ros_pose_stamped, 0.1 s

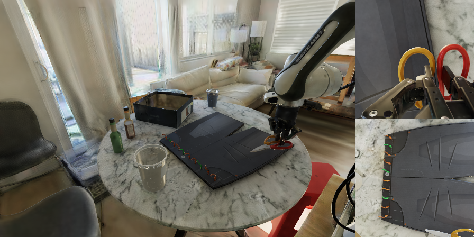R 336 -177 89, -3 1 -100, -95 30 3, 22. Camera 112 516 515, 72 -53 -45, -61 -79 -3
pose: {position: {x: 0.3356, y: -0.1773, z: 0.0893}, orientation: {x: 0.591, y: -0.806, z: -0.011, w: 0.008}}
gripper: {position: 0.0216}

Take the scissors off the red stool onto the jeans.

pose: {position: {x: 0.3548, y: -0.1456, z: 0.0963}, orientation: {x: 0.636, y: -0.772, z: 0.000, w: 0.001}}
gripper: {position: 0.0002}
